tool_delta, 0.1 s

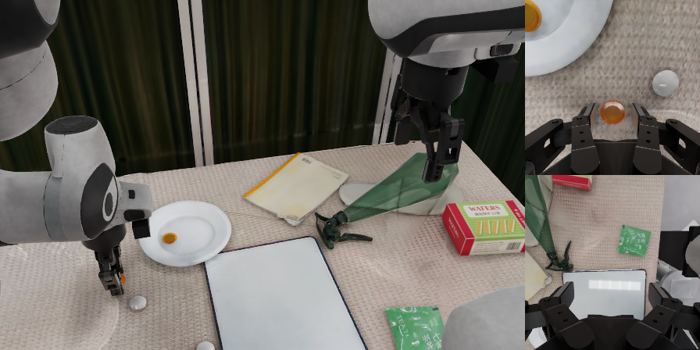R 213 416 558, 1 100 -2, 21 -2 -98, 85. L -264 708 590, 1 100 0, 23 0 -97, 41. Camera 726, 0 62 78, 100 0 0

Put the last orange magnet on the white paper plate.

L499498502500499499460
